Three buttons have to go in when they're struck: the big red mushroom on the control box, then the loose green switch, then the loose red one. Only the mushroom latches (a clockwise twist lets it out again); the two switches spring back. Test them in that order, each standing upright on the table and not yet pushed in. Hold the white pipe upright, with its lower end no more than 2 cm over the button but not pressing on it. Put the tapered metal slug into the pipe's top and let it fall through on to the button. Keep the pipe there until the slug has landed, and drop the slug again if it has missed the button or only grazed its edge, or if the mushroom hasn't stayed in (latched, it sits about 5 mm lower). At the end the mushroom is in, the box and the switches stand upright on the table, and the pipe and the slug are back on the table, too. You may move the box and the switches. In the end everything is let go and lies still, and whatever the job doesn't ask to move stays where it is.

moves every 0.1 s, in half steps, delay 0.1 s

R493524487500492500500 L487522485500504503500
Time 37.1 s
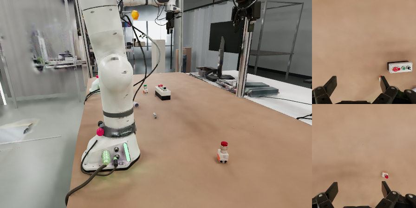C519 R588502457505600499520498402088e472447421 L531499705499600492523493403087e419451679

R487546473500484500500 L473544471501508504500
R487546473500484500500 L473544471501508504500
R481554462500482500494 L463550464503512503495
R474556455501478499494 L453552460504514501495
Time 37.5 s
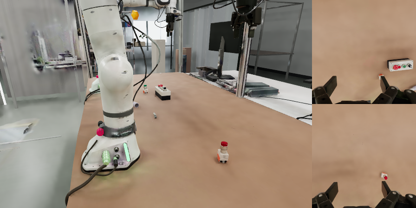C519 R588509455503600498526498403088e472447421 L529507701495599491520493402087e417451678

R468562450501474496495 L443556453506514503495
R468546458501480496500 L447542463507512501500
R464548457501478496500 L446546464507512501500
R465552455501476496500 L444550466507514501500
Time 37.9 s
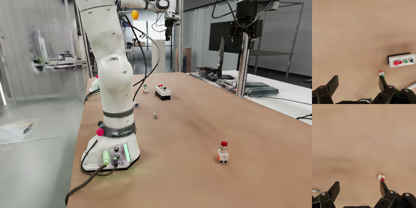C519 R586518450502600499536498407083e469447419 L524515695491599492515493401082e413449676

R465562450501472496500 L440558461507516501500
R470550457501478496500 L449546470507514501500
R468552455500478497493 L448548467507514501493
R468554455500476497493 L447550466507514501493
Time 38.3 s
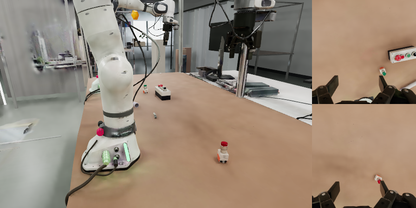C519 R583528444502600500546499411083e465447418 L518524689487599493509494401082e409448674

R468562450500472497493 L444556460507516501493
R472548457501478496500 L453544468506512500500
R472550454500476494500 L451546470507514501500
R471552452499474496500 L450548468507514501500
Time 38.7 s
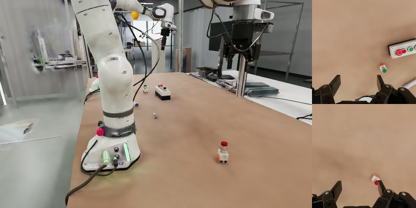C519 R580538439501600500556500417076e464447417 L513533682484599495504495400075e406447673

R468558450499472496500 L447556463507516501500
R472546457499478496500 L454542470507514498500
R472548454499476496493 L454544470507514498494
R471550452499474496493 L451546470506514500494
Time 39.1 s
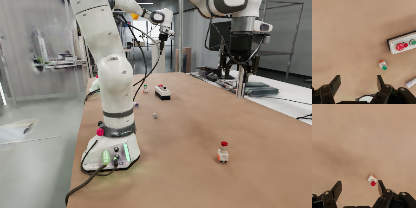C519 R577547434500600501565501424076e463447416 L507542676480598497498496400075e404447672

R469558448499472496493 L446554464507516501494
R472546457499478496500 L454542473506514500500
R474548455499476496500 L456544471506514500500
R472550454500474494500 L454546470506516500500
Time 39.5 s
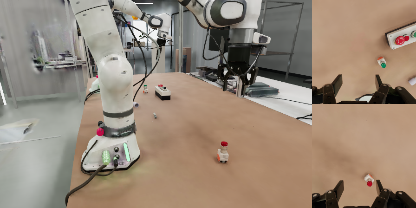C519 R574557428499600500573501431069e463447415 L501551670477597499492497400069e403447671

R471560450499470496500 L450552466506516500500
R475548457499476496500 L459540474507514498500
R475550457499476496488 L457542472507514498494
R478554457499476496488 L457544470507514498494
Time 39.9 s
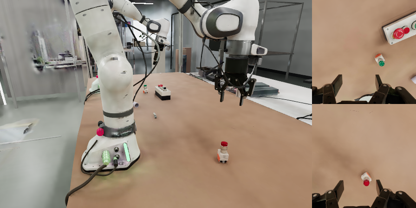C519 R570565423500600501580501441069e463447414 L496560665474596501486497401069e403447670

R478564451500472497488 L453552465506516500494
R482554458499478499500 L460542472506514500500
R484558456499478499500 L461546471506514500492
R485560455497476500500 L463550470506514500492
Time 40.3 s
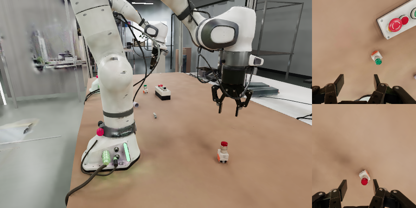C519 R567574418500600501586501449057e465447413 L489568659471596504480498402063e402447669

R484568451497474500500 L460560464506514500492
R488556458497478500500 L468550472506512500500
R491548463496482499500 L470554471506510503500
R492536470497484497500 L473552471506510503500
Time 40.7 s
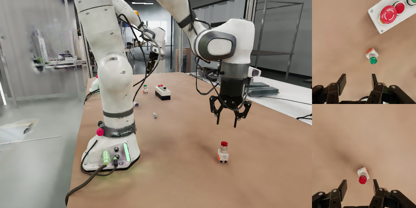C519 R565582413499600501591501458057e468447413 L483576653470595506473498404055e403447668

R494530475497486497500 L475552471506510503500
R494524475499488499500 L480550472507508501500
R494520477499490499500 L484540479506506500500
R497512480499492499500 L488532483506504500500
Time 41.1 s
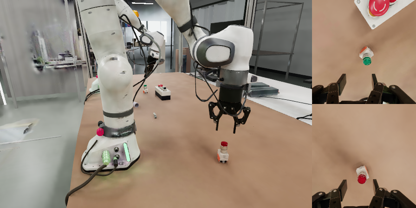C519 R564586411499600501593501463057e471447413 L479583649468594508468498405055e406447667

R498508484499494499500 L491526489504504499500
R501504487 L494522492504502499500
R501504487 L494520492506502497500
R501502487 L494518492506502497500
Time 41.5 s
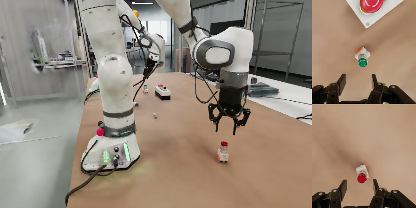C519 R563587410499600501593501464057e472447413 L477586647467594509467497406055e408448666

R501502487 L496518490506502497500
R500502489 L496520490504502499500
R498502493 L497516494
L500512497
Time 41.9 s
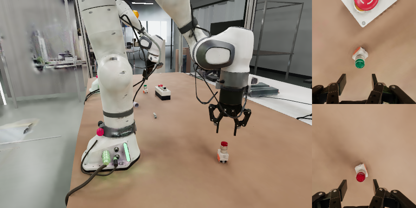C519 R564587409499600500594501465057e472447413 L476588645467594510466497406055e409448666

L501508499
L503504500506500497500
L503504500506500497500
L501504499
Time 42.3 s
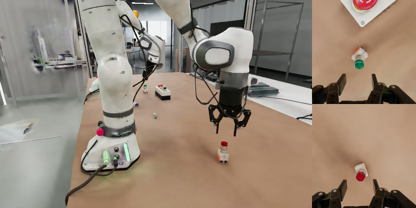C519 R564587409500600500594500465057e472447413 L476589646467594511465499406055e410448666

hold
hold
hold
hold
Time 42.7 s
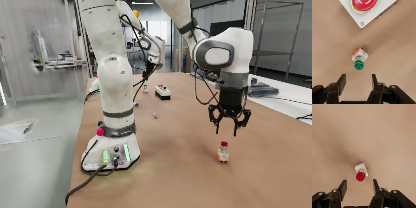C519 R564587409500600500594500465057e472447413 L476589645467594512465500406055e410448666

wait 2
R500522500 L503520503
R497540500 L504538504
R496550499 L501546504
R497554500 L500548503
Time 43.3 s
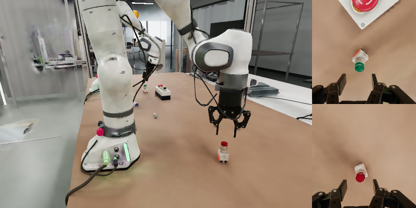C519 R563590409500600500594499466057e474448414 L476592645468594512465501406055e412449666

R500548500 L501544504
R503540503 L501536504
R503532506 L504528504
R502526507 L504522504
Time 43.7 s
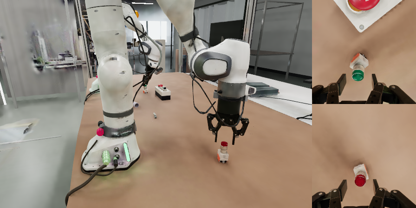C519 R563597408500600498594500466057e479448415 L476599645468594512465500406055e417450666

R503522508 L504514504
R503520508 L504514504
R503522511 L504514504
R503520511 L503514506
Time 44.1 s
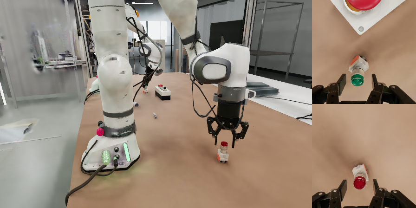C519 R563599407500600498594500466057e482449415 L476601645468594512465500406055e420451666

R503516511 L503512506
R503512511 L503506506
R502508513 L503502506
R503504514 L504500504
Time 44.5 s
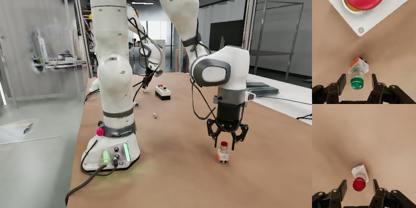C519 R563601407500600498594500466057e484449416 L476603645467594512465500406055e421452666

R503504514 L504500504
R503504514 L504500504
R503504511 L503500503
R503502508
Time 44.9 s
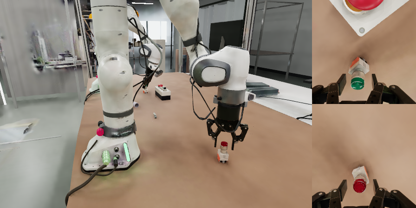C519 R563601408500600500594500465057e484449416 L476603646467594512465500406055e421452666

R503502503
hold
R503500497
R503498497
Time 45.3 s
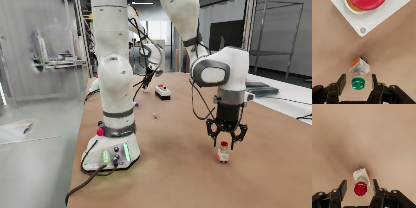C519 R563601409500600500594500465057e485450416 L476603646467594512466500406055e421452666

R503498497
R504498499
hold
hold
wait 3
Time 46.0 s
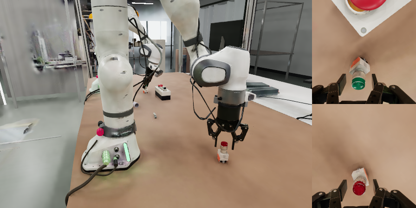C519 R563601409500600500594500465057e485450416 L476603646468594512466500406055e421452666

hold
R497500500500500500460 L500500500500500500460
R497500500500500500460 L500500500500500500460
R497500500500500500460 L500500500500500500460
R497500500500500500461 L500500500500500500461
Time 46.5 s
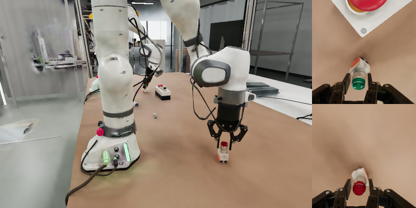C519 R563601409500600500594500465028e485450416 L477603646468594512466500406027e421452666

R497500500500500500473 L500500500500500500473
R497500500500500500473 L500500500500500500473
R497500500500500500473 L500500500500500500473
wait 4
R497474500 L500474500
R497448500 L500448500
R497430500 L500430500
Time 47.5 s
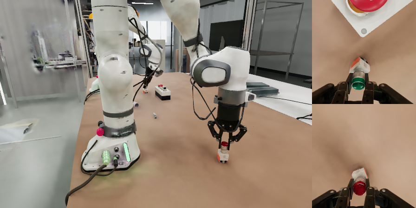C519 R563601409499600500594501465028e483449416 L477602646468594512466500406027e420451666

R501412499 L493414502
R503426497 L489424500
R501446496 L483442497
R498466493497504497490 L479460496
